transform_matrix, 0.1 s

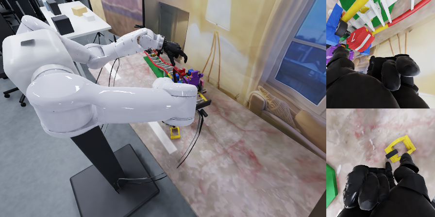R 386 -144 44, -17 -76 -62, -35 -54 76, 30, tips -17 -130 180, -14 -173 183, -18 -134 104, -4 -136 98, 14 -135 95. L 623 84 237, -12 -68 -72, 98 -19 2, 58, tips -11 115 200, -5 191 189, 1 131 108, 14 131 99, 30 132 94. Camera 39 -550 773, 39 54 -75, 81 -59 0
right matrix: 0.921 -0.351 -0.170 0.386 -0.348 -0.544 -0.764 -0.144 0.176 0.762 -0.623 0.044; gripper: 0.030; thumb: -0.017 -0.130 0.180; index: -0.014 -0.173 0.183; middle: -0.018 -0.134 0.104; ring: -0.004 -0.136 0.098; little: 0.014 -0.135 0.095
left matrix: 0.152 0.981 -0.118 0.623 0.705 -0.191 -0.683 0.084 -0.693 0.021 -0.721 0.237; gripper: 0.058; thumb: -0.011 0.115 0.200; index: -0.005 0.191 0.189; middle: 0.001 0.131 0.108; ring: 0.014 0.131 0.099; little: 0.030 0.132 0.094

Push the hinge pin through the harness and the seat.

right matrix: 0.921 -0.353 -0.166 0.383 -0.348 -0.548 -0.761 -0.134 0.178 0.758 -0.627 0.049; gripper: 0.034
left matrix: 0.152 0.982 -0.116 0.623 0.705 -0.190 -0.683 0.084 -0.693 0.022 -0.721 0.237; gripper: 0.060; index: -0.004 0.190 0.189
